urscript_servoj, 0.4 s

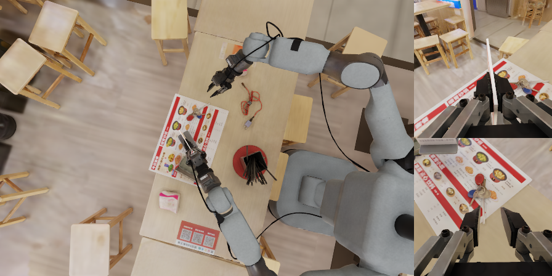R joints -126 -50 55 50 99 -10 -53, 710 -335 140, 44 47 -76, 73 -69 0, 30. L joints -15 -66 50 -71 -78 22 -2, 757 -92 183, 66 -63 -41, -69 -73 1, 3. Camera 649 -46 1142, 2 -8 -100, -97 -26 0
servoj([-2.2039, -0.8808, 0.9621, 0.8781, 1.7343, -0.1721, -0.9263]) # right
rq_move(179) # right
servoj([-0.2701, -1.1512, 0.8726, -1.2429, -1.3630, 0.3918, -0.0325]) # left
rq_move(248) # left

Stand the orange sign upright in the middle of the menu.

servoj([-0.2116, -1.2068, 0.9157, -1.1665, -1.3226, 0.3159, -0.0221]) # left
rq_move(255) # left
